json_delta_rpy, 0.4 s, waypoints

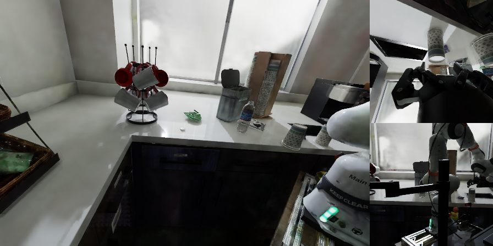R 463 68 137, 26 65 -71, -91 41 4, 89. Camera -655 160 392, 68 60 -42, 70 -71 11

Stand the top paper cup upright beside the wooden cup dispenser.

{"arm": {"position": {"x": 8.3, "y": 6.0, "z": 0.9}, "rotation": {"roll": 21.6, "pitch": -9.1, "yaw": 3.4}}}
